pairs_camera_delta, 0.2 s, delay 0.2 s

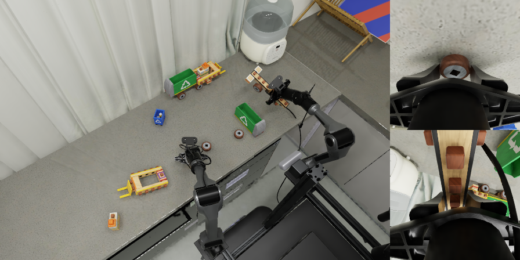R 390 -211 1428, -46 -25 85, -68 71 -16, 31. L -23 148 1412, -1 15 99, -100 3 -1, 51. Camera 1302, 0 -52 -85

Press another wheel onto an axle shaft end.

R: position x=-3 y=+1 z=-1 rotation rx=+0.5 ry=-0.2 rz=-0.2 grip=-31 | L: position x=+0 y=-1 z=-2 grip=-41
